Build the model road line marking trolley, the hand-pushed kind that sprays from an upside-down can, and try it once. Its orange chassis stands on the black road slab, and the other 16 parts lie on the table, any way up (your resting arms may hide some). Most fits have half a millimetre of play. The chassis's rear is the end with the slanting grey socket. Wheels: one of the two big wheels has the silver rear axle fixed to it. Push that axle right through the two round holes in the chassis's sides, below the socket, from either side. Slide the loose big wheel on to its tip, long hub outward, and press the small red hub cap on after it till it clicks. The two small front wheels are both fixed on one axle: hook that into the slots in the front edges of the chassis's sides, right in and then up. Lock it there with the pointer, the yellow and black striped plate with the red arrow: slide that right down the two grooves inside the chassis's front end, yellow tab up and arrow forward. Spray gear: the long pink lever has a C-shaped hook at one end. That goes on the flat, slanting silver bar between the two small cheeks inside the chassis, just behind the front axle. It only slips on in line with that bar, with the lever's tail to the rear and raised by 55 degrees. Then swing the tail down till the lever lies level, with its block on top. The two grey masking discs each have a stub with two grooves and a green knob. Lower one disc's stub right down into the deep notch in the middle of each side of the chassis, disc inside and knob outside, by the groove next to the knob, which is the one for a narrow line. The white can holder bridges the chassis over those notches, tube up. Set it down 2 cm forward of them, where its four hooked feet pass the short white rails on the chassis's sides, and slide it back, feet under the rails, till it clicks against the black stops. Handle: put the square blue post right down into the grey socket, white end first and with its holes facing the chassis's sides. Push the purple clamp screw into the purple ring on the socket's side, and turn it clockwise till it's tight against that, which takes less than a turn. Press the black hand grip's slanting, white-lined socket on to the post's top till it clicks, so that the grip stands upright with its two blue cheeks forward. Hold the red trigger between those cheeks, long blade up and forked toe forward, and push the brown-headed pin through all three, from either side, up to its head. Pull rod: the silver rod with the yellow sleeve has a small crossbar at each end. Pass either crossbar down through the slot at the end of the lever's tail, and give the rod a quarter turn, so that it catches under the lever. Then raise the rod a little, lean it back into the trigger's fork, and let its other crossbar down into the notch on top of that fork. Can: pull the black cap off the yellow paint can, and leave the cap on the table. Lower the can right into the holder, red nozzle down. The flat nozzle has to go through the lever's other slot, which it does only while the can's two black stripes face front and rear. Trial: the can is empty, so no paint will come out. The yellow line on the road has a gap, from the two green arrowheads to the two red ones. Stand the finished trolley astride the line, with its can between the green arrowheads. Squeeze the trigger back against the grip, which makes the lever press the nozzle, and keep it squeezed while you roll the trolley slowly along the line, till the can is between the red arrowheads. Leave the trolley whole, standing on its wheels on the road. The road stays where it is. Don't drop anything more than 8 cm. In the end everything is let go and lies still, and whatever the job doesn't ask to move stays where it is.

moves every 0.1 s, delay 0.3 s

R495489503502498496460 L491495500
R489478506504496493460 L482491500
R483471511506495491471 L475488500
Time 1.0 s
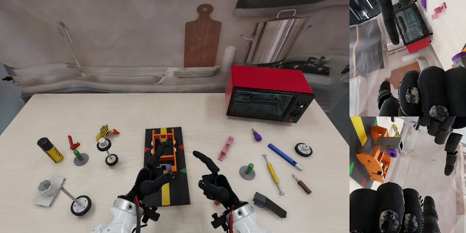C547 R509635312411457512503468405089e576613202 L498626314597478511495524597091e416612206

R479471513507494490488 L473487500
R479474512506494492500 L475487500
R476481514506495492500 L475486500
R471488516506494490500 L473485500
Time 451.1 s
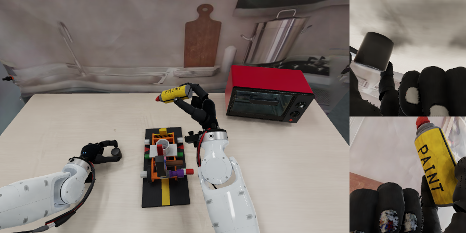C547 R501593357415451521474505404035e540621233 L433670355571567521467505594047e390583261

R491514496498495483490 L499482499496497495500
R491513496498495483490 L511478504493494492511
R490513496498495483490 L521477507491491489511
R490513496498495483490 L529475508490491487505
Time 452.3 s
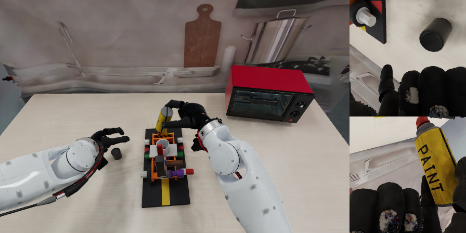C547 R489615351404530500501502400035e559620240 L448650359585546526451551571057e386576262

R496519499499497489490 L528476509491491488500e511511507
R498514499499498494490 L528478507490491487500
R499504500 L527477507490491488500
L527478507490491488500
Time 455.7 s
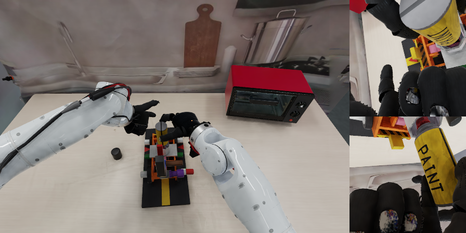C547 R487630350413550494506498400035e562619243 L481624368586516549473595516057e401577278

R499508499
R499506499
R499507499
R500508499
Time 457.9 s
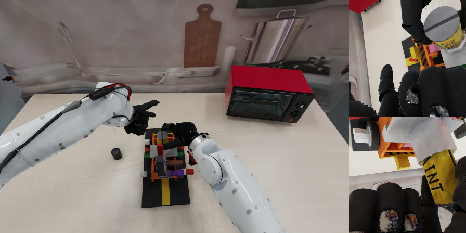C547 R487641350414550496504499400034e561620242 L481624368586516549473595516057e401577278

R500501500499500500521
R500501500499500500521
R500501500499500500515
hold
hold
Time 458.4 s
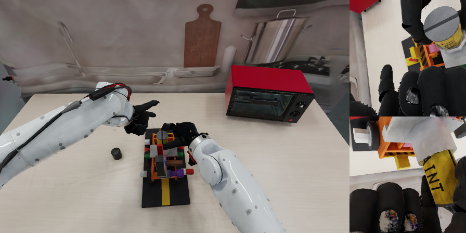C547 R487642350414550496504498400047e561620242 L481624368586516549473595516057e401577278

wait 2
R503497500
R506496500
R508496501
R507498500
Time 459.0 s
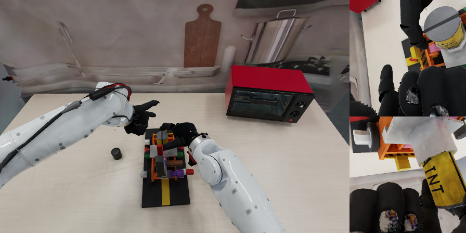C547 R487642350413550495504498400049e561620242 L481624368586516549473595516058e401577278

R507497500 Le497492502
R507497500 Le497490503
R506498500
R503500499
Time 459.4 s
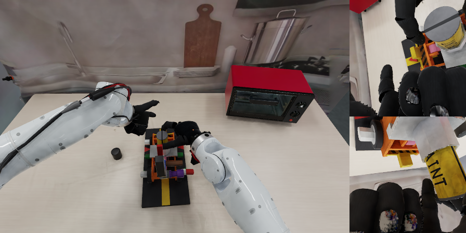C547 R489640350413550495504498400049e562620241 L481624368586516549474595515058e401577278

hold
hold
hold
hold
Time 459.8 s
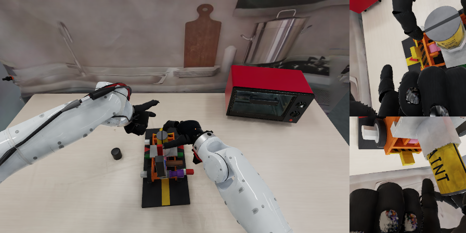C547 R490639351413550496504498400049e563619241 L480624368586516549473595516058e401575279

hold
hold
hold
R509494498498498500500 L500499490508502500505
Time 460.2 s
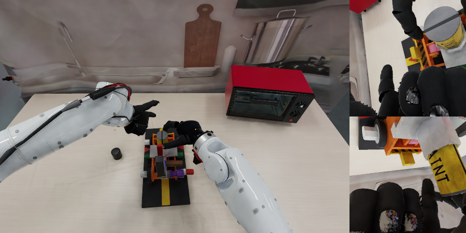C547 R490639350413550496504498400049e563619241 L481624368586516549473595516058e400575278

R517488495496497500500 L499498480515504500505
R523483489493494500509 L501502470515505500500
R522481481489490501509 L502501470515505500500
R516487488493494500505 L503502480508504500500
R515485489493494500500 L502503480508504500500
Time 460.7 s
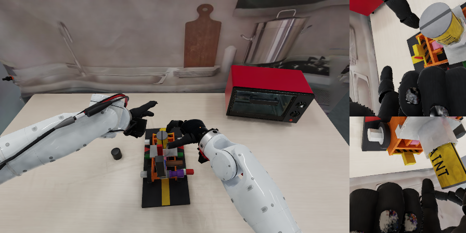C547 R495636347414549486510490401053e567618241 L479622363587508548474590534062e395576273

R517484480489490501500 L500498478514504500500
R516485490494494500500 L500504480508503500500
R515486490493494500500 L502503479509504500500
R516485482489491501500 L501498477515505500500
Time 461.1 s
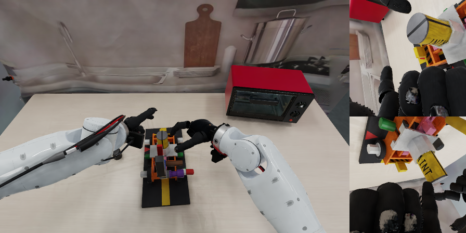C547 R502631339416544468523475406058e574616242 L479621355590499544475582551062e390576267

R514488492495495500500 L500503471515505500500
R505495500 L500502471516505500500
L499502471516505500500
L499503472515505500500
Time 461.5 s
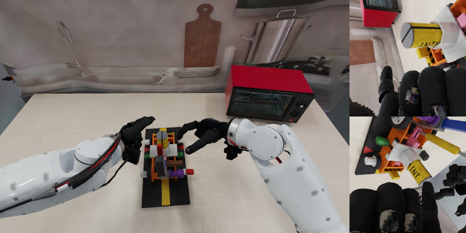C547 R508626334419540457531466411058e578614244 L479620348592493539478572566062e386577261

L499503473515504500500
L499502473515504500500e497509485
L498503473515504500500e498509485
L496502475516503500500
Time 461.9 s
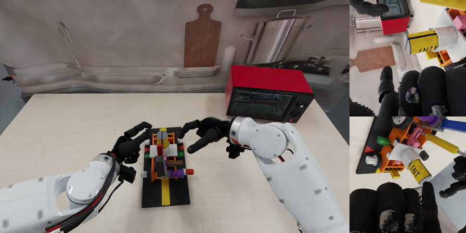C547 R508625334419540456531466411058e579613244 L479619336595483527484550585062e383578255

L497502476516504501500
L498503476515504501500
L499503486508502500500
L501503487507502500500
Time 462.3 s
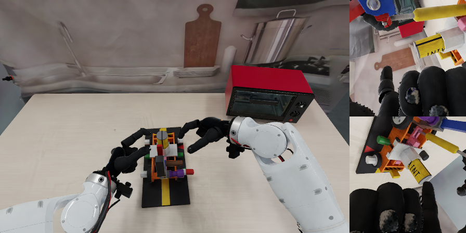C547 R508625334419540456531466411058e579613244 L478618327596478517490530595062e383581251

L501499485510503500500
L501502486508502500500
L501501491506501500500
L504500493504501499500
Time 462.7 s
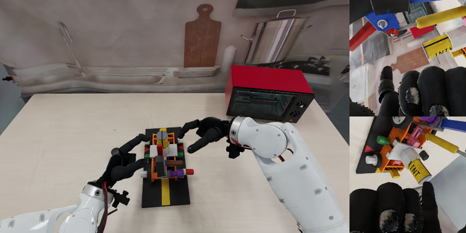C547 R508625334419540456531466411058e579613244 L478618320597476509494513599062e383583249

L505500494503501499500
L506500494503501500500
L506499495504501500500
L506499495504501500500
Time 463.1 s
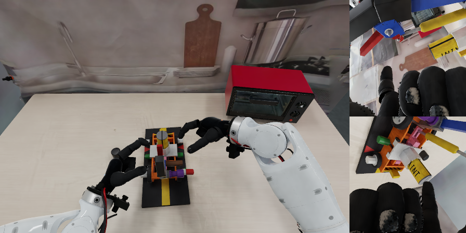C547 R508625334419540456531466411058e579613244 L478618317597476505496505600062e384584249

L505499495
L503500497
L503500498
L502500498
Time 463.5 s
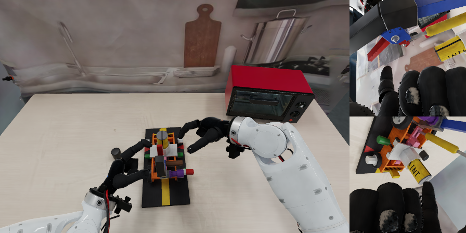C547 R508625334419540456531466411058e579613244 L480617315597476502497499600062e385586249

L502500498
L502500498
L502500498
hold
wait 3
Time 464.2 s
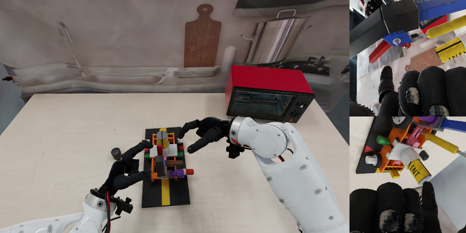C547 R508625334419540456531466411058e579613244 L481617314597475502497499600062e385586249

L508498501
L516496503501500499500
L516495503
L511496504
L509496504
L509496503
L505496502500500500487
